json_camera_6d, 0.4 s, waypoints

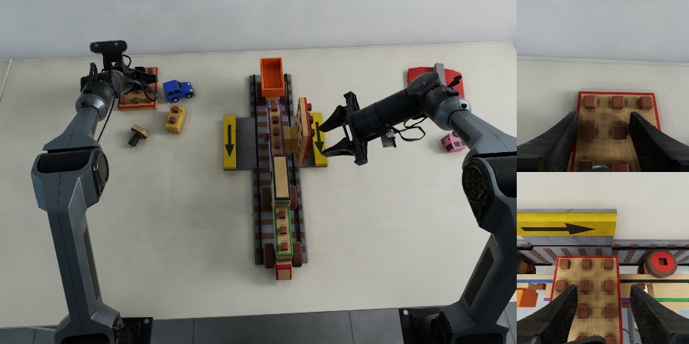R 150 -69 837, -72 32 62, 3 90 -43, 57. L -332 -248 1001, -5 -33 94, 100 -6 3, 57. Camera 827, 0 -43 -90
{"right": {"position": [0.150, -0.069, 0.837], "rotation": [0.697, 0.287, 0.657, 0.033, 0.903, -0.429], "gripper": 0.057}, "left": {"position": [-0.332, -0.248, 1.001], "rotation": [-0.048, -0.941, -0.334, 0.998, -0.061, 0.028], "gripper": 0.057}}

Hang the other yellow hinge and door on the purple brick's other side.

{"right": {"position": [0.150, -0.069, 0.837], "rotation": [0.697, 0.287, 0.657, 0.033, 0.903, -0.429], "gripper": 0.058}, "left": {"position": [-0.331, -0.247, 1.001], "rotation": [-0.047, -0.943, -0.328, 0.998, -0.060, 0.029], "gripper": 0.053}}
